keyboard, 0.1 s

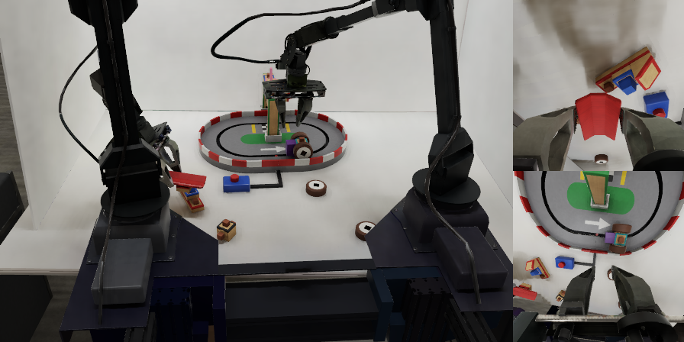R 88 557 1091, -5 100 6, 98 4 19, 30. L -188 613 920, 47 88 -7, 23 -5 97, 43. Camera 713, 0 55 84, 100 0 0

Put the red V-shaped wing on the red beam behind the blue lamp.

L> d4 s1 q7 l1 x43
